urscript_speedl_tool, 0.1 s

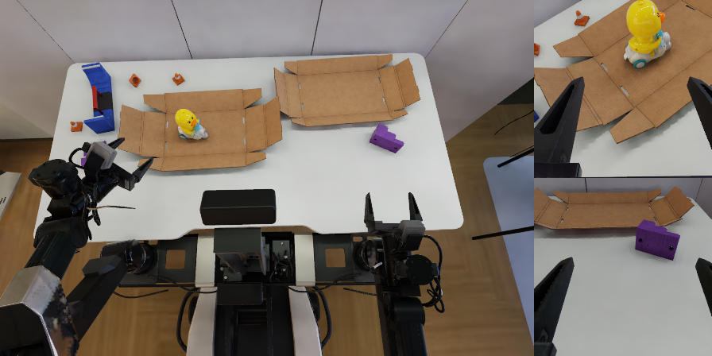R 294 687 172, 1 3 100, 100 0 -1, 96. L -319 653 280, 41 39 83, 84 18 -51, 82. Camera 820, 0 95 31, 100 0 0

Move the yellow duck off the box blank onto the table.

speedl(in_tool([0.000, 0.000, 0.000, 0.00, 0.00, 0.00]), a=5) # right
rq_move(0) # right
speedl(in_tool([0.034, -0.015, 0.118, -0.73, 0.05, 0.20]), a=5) # left
rq_move(38) # left
